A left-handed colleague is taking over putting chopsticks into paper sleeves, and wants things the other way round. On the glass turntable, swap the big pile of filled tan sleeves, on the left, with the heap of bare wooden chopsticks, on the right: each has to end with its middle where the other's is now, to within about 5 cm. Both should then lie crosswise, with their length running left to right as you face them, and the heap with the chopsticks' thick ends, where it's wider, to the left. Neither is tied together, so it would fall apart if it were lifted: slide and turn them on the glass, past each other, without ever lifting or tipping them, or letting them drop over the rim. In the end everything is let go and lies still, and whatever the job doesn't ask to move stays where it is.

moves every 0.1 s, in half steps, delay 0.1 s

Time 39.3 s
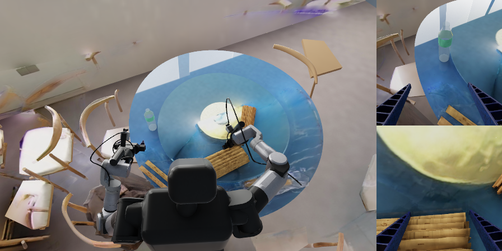C560 R561834406486595529590500543103e591739334 L414781389507556582600500492104e400779283

R512504486498506500500
R510504486
R508502490500502500500
R510502490500504500500
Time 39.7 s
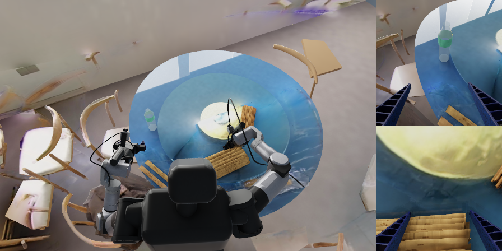C560 R562835405487595529591500541103e592738333 L414781389507556582600500492104e400779283

R510502490498506498500
R508502490
R508502488498504500500
R510502488
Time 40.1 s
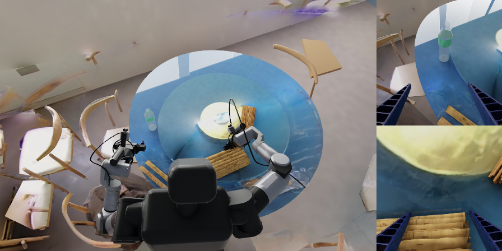C560 R563834404488595529593500538103e593738332 L414781389507556582600500492104e400779283

R508504490
R504502494
R502502496
R502502496
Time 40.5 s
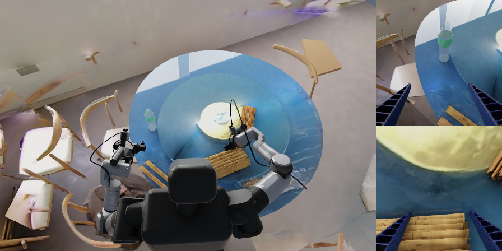C560 R565835403488595529593500537103e594737331 L414781389507556582600500492104e400779283

R502502496
R502502496
R502502496
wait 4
R490474500500504500500
R482450502500508500500
R462434495502518500500
R451432481502530500500
